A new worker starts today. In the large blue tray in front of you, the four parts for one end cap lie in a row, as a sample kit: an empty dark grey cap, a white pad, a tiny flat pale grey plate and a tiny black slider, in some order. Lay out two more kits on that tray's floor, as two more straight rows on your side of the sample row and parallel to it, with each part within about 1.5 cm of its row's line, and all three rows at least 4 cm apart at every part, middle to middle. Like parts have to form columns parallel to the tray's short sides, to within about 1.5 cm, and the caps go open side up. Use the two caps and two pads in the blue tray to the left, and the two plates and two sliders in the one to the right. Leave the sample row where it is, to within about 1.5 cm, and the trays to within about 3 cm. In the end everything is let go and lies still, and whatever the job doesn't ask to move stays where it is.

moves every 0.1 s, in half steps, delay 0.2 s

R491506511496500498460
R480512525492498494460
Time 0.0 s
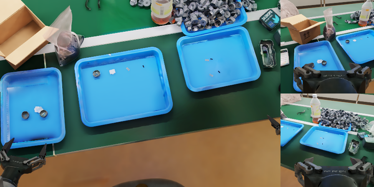C574 R610770318461558572587498549103e603741184 L414772294514558580599500483102e427722146

R465516542487496489460
R457520551481494485460
R457516549483494487460e569478556
R463512542487494489469e602422540
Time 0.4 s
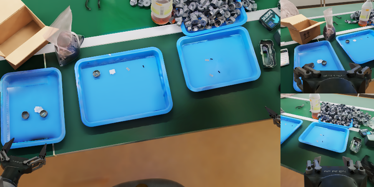C574 R607773322464564568587498549062e607741188 L414772294514558580599500483102e427722146

R470518532487494489485
R475528522483494487495
R470534524481494487500e607350589
R470534530481494485500
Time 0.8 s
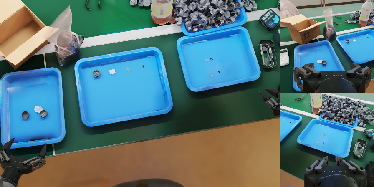C574 R600775332467572561586496551021e626727197 L414772294514558580599500483102e427722146

R468536536481494483500
R467536540479494485500e545380655
R472530534481494485500
R482524533487494487500
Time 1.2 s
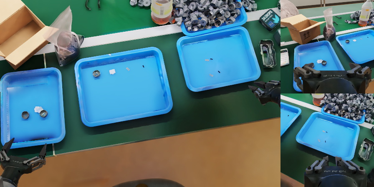C574 R592781340473583549584496554020e644698221 L414772294514558580599500483102e427722146

R484520529491496489500
R488520525491498489500
R480530529485496487500
R473536540479494483500
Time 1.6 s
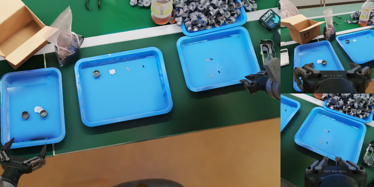C574 R587786346477589540582495557020e645678249 L414772294514558580599500483102e427722146

R467544556471492476500e386412699
R462554560466490472500e351434705
R473556552468488470500
R482556539470492474500
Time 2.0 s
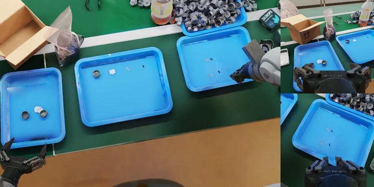C574 R580793354487597523580497560020e630663279 L414772294514558580599500483102e427722146

R493544524479496483500e390502587
R497530518489498487500e412496559
R510516507495498492500
R506506502
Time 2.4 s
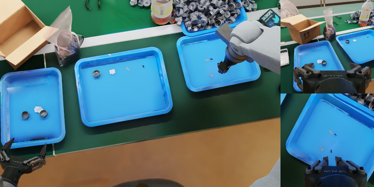C574 R576803360501600504576497565020e606661303 L414772294514558580599500483102e427722146

R506502500
hold
hold
hold
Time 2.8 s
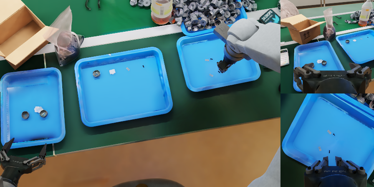C574 R577804360503600503576496565020e601660306 L414772294514558580599500483102e427722146

R498504502
R494506504
R490506503e463486514
R488504505e455480517
R496502508
R498504508
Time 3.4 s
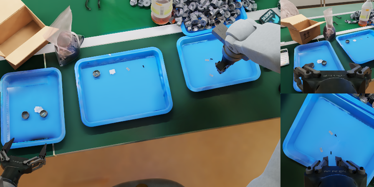C574 R575806360503600502576497565020e598660308 L414772294514558580599500483102e427722146

R494506508e461490514
R492508505e449486517
R500506504
R504506506
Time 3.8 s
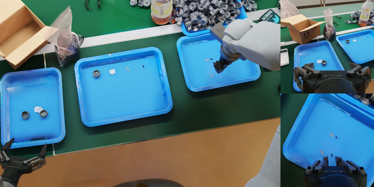C574 R574807361502600502576497565020e591659311 L414772294514558580599500483102e427722146

R500510504e467496510
R498512502e457494511
R504508500
R506508500
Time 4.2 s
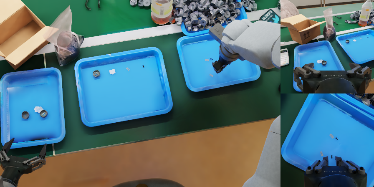C574 R573809362503600502576497565020e586658312 L414772294514558580599500483102e427722146

R502508498
R500508500e478500507
R500508500e476498507
R502508500
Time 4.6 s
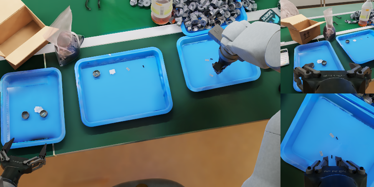C574 R574810361503600502576496565020e582658314 L414772294514558580599500483102e427722146

R502508500
R500500500
hold
R500498500
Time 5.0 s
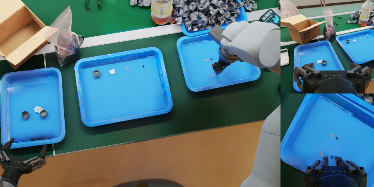C574 R574811361503600502576496565020e580658314 L414772294514558580599500483102e427722146

hold
R500502500500500500480
R500504500500500500480
R500502500500500500488
hold
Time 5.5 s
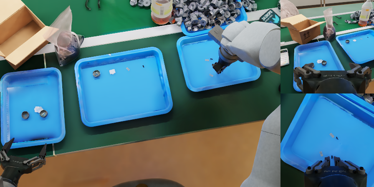C574 R574811361503600502576496565007e580658314 L414772294514558580599500483102e427722146

hold
hold
R498484502 L494506506494506504460
R496470500 L489510513487514509460
R470442498502496502499 L478514525481522517460e367476550
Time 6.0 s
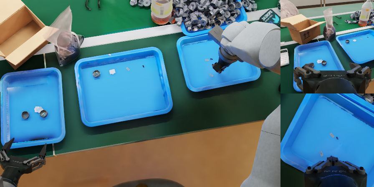C574 R574811361503600502576496565002e579658314 L414772294514559580598500482098e424722147

R448426493 L472520530477528521466e337454572
R410426491502494502499 L466528534473530522478
R385436487502492502499 L462534536473528520488
R367456482502490504499 L455538545473530520500e350402633
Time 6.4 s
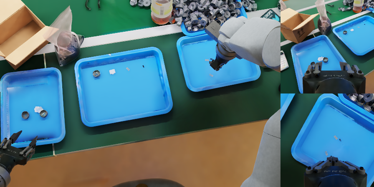C574 R567800360502600503575496566002e577650312 L411776299519571567594507465047e400716159

R365470482502490502499 L449550547471532522500e366390656
R365490480502492502499 L443558551468534526500
R361500481502490502499e455514511 L445562549466534526500
R371520480500490502499e465534518 L449556541468532524500
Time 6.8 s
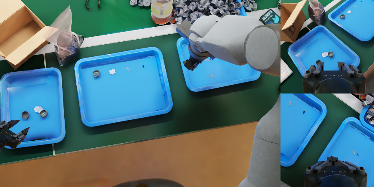C574 R542793357501600504571497570002e567644310 L403783308521586547581512443040e373698186

R371534480500492504499 L454550535470530524500
R395546484502492504499 L462548524468530524500
R415552489502492502499e475562522 L469548520468532524500
R446556493502494502499e499568524 L475544515473528520500
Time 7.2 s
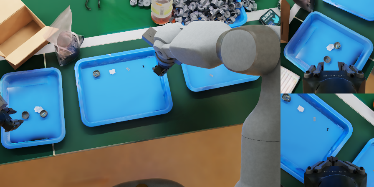C574 R517797354499600505567497574002e558650313 L396794316514596522563509423040e364680222

R458556493500496504499 L477540509477524519500
R482542499 L484532501483516513500
R490530501 L490524499489510509500e525480558
R496514504e518524507 L494514498496504504500e514484531
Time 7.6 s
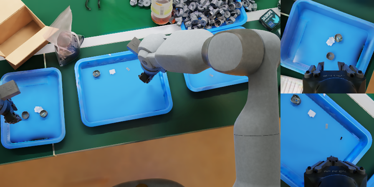C574 R507808352497600506564497576002e555660317 L392801319503600503546502411040e369670248

R498506502e520516505 L496502500
L496498502
hold
hold
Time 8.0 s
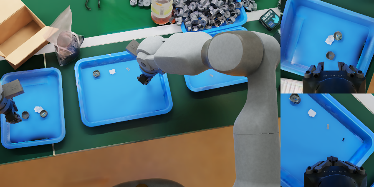C574 R506811352497600506564497577002e556665318 L392804319500600500543500410040e371668255

hold
L502502504
L508504504
L510506505
L512508505e515488525
L510508505e516486529
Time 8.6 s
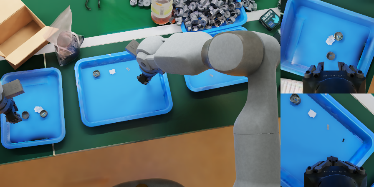C574 R506810352497600506564497577002e556665318 L392804319500600500543500410040e372668255

L506506504
L506508504
L508510504
L508510504e516490525
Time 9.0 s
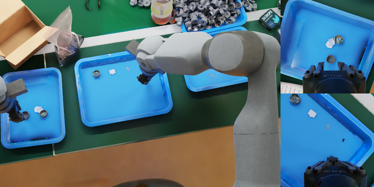C574 R506810352497600506564497577002e556665318 L394806320500600500543500410040e374666259

L506510504e518488527
L500510502
L500512500
L502512500
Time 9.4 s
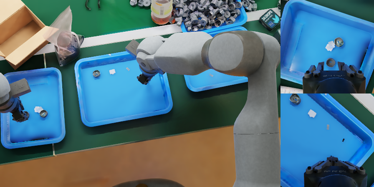C574 R506810352497600506564497577002e556665318 L396808321501600500543500410040e376665263

L500510498e513492519
L500508502e515488521
L496508500
L496508500
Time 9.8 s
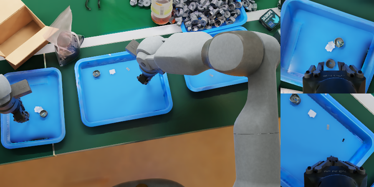C574 R506810352497600506564497577002e556665318 L396810321501600500543500410040e377665265

L498508498
L498508498e513494517
L500500500
hold
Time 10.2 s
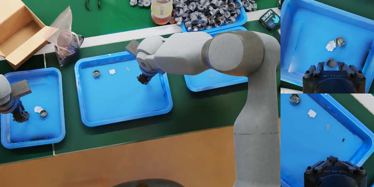C574 R506810352497600506564497577002e556665318 L395810321501600500544500410040e378664266

L500500498
hold
hold
R500500500500498500518 L500500498500498500477
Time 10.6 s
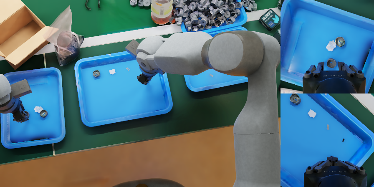C574 R506810352497600506564497577002e556665318 L395810321500600500543500410040e380663268

R500500500500498500518 L500498498500498500477
R500500498500500500515 L500498500500500500483
R500500498500500500505 L500498500500500500490e506494506
L500500500500500500490
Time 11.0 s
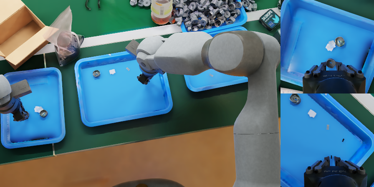C574 R506810353497600506564497577016e556665318 L395810321500600500544500410027e380663268

L500500502500500500490
hold
hold
hold
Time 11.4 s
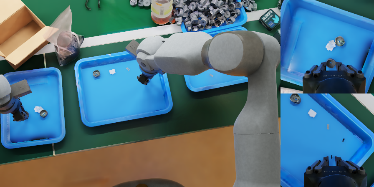C574 R506810352497600506564497577019e556665318 L395810321500600500544500410027e380662268

hold
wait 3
R502486502 L502484500
R502472502 L506468502
R520448503500498500500 L529442512
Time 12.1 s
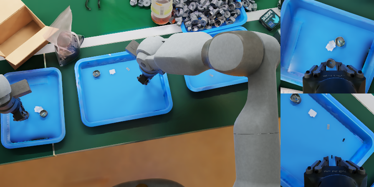C574 R506810352497600506564497577019e557664318 L395810321501600500544500410027e380661268

R536434500498496500500 L551428517
R572432506498494498500e561442480 L588430531e542446529
R596440506498494498500 L614440543e561450552
R616458505498496498500 L621460546
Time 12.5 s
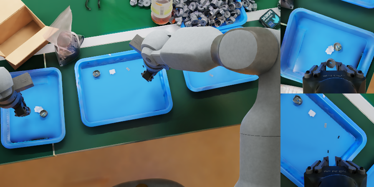C574 R511800353497600506561497579019e562656316 L402799324501600500545500411027e382656268

R622472505498494496500 L623476546
R626488506498496496500e540464476 L629494548
R624498508498496498500e527468480 L627506550e593500578
R622508507498494496500 L621522548e603508578
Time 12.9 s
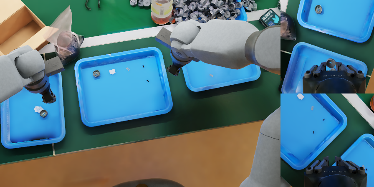C574 R534793355499600505557497582019e576648311 L427791333501600500544500410027e395650280

R614516507498496496500 L611532549
R594526508500496498500 L590548538
R580530507500496498500e506512504 L578552533e583538551
R558538500498496498500e491518511 L551556523e576530541
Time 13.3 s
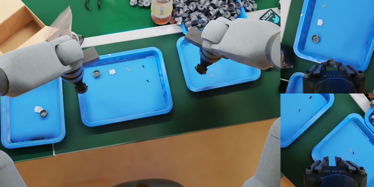C574 R554794356500600504553496585019e581645309 L449795341500600500544500410027e411652292

R546538503498496496500 L529554518
R524534501 L505546508
R512528499 L502534504
R504516498 L500516504e524504507
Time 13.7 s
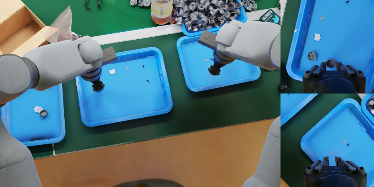C574 R567801357502600504550496586019e582649310 L461807345501600500544500410027e425660301

R504508500 L500506502e522496505
R502502502
L496498502
hold
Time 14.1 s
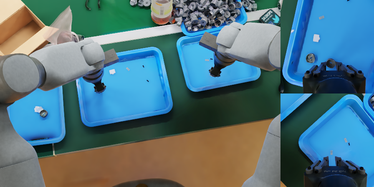C574 R567803357502600504550496586019e582651311 L462810346501600500544500410027e428662302

hold
hold
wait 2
R498510504 L500500498498500500514
R494522506 L500500498498500500513
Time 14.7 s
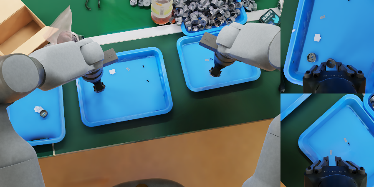C574 R568804357502600504550496586019e582651311 L461810346501600500544500410027e428662302

R490532505498502500500 L500500502500500500510
R490536505498504500500 Le518492503
R494528504 Le520492503
R498520502
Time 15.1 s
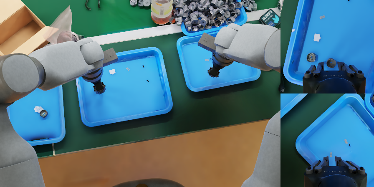C574 R567807358502600504551496586019e581654313 L461810346501600499544499410039e428662302

R498510502
R498506500
R498506498
R498506498
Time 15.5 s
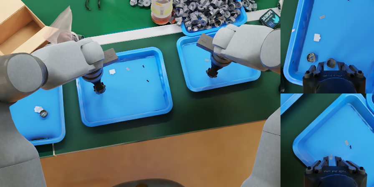C574 R567811359502600503552496585019e580658314 L461810346501600500544499410039e430661302

R498506498
R498506498
R498506498
R498506498
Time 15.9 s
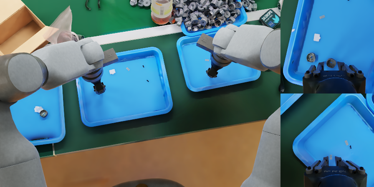C574 R567811359502600503552496585019e580658314 L461810346501600499544499410039e430661303

R498506498500500500486
R498506498500500500486
R498506498500500500491
hold
hold
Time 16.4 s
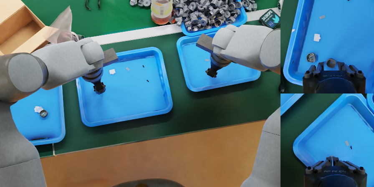C574 R566811358502600503553496585005e580658314 L461810346501600499544499410039e430660302

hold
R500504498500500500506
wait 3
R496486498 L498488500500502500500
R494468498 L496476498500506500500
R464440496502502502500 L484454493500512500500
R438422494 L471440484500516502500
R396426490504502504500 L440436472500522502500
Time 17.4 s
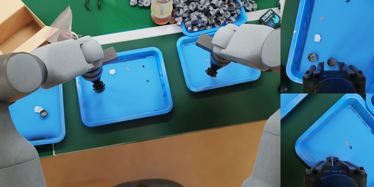C574 R565808358502600503553496585004e580655313 L461806346501600500541499409039e430657301

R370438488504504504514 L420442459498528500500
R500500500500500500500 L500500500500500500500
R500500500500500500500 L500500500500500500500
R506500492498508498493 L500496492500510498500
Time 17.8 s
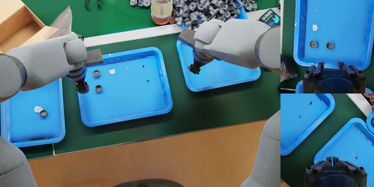C574 R548796357499600506555496583008e576646310 L450795343500600500529500404039e425646295

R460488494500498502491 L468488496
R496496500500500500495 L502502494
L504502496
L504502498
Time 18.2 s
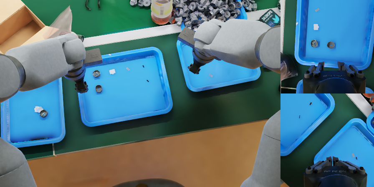C574 R549796357500600505557496582003e576646310 L450795343500600500527500404039e424646295

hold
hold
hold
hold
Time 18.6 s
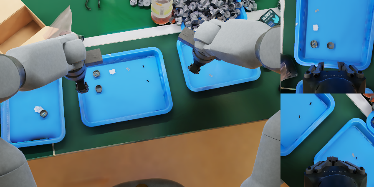C574 R549796357500600505557496582002e576646310 L450795343500600500527500404039e424645295

R502490500500500500517 L488490493498504500500
R506482500500502500517 L475478486498510500500
R528482502500504498513 L434476472500518500500
R546486501498506498500e505482490 L403482456500524500500
R562504500498508498500e506494494 L380498437498528502500
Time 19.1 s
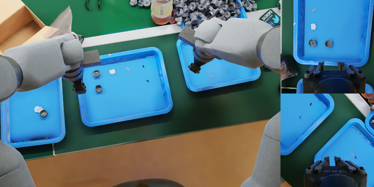C574 R549794357500600505557496582016e577645310 L447792341501600500521500402039e422643293

R566520504500508498500 L376506432498530500500e417490449
R558532502500508500500 L386522437498530500500e421504455
R550538499498508500500 L399532444498528500500
R534536500498508498500e497524512 L430540460498528500500
